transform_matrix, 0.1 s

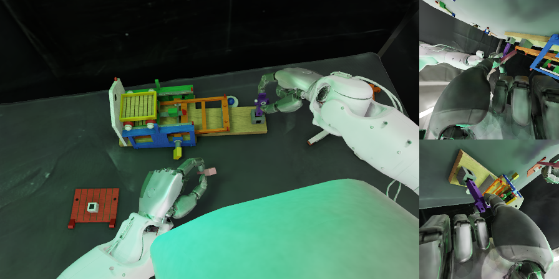R 550 -146 111, 9 50 -86, -99 17 -1, 25, tips -45 -78 198, -44 -112 198, -25 -78 97, -5 -81 92, 14 -86 82. L 393 30 106, 39 -80 -46, 89 20 41, 3, tips -40 88 190, -41 99 190, -27 76 99, -5 78 94, 13 84 84. Camera 159 60 799, 41 -7 -91, -17 -98 0
right matrix: -0.141 -0.986 0.091 0.550 -0.848 0.167 0.502 -0.146 -0.510 -0.007 -0.860 0.111; gripper: 0.025; thumb: -0.045 -0.078 0.198; index: -0.044 -0.112 0.198; middle: -0.025 -0.078 0.097; ring: -0.005 -0.081 0.092; little: 0.014 -0.086 0.082
left matrix: 0.233 0.892 0.388 0.393 0.565 0.200 -0.800 0.030 -0.792 0.405 -0.457 0.106; gripper: 0.003; thumb: -0.040 0.088 0.190; index: -0.041 0.099 0.190; middle: -0.027 0.076 0.099; ring: -0.005 0.078 0.094; little: 0.013 0.084 0.084

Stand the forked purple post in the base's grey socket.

right matrix: -0.141 -0.986 0.090 0.550 -0.848 0.168 0.502 -0.146 -0.511 -0.006 -0.860 0.108; gripper: 0.008; thumb: -0.046 -0.078 0.198
left matrix: 0.231 0.892 0.389 0.393 0.565 0.202 -0.800 0.030 -0.792 0.405 -0.458 0.106; gripper: 0.000
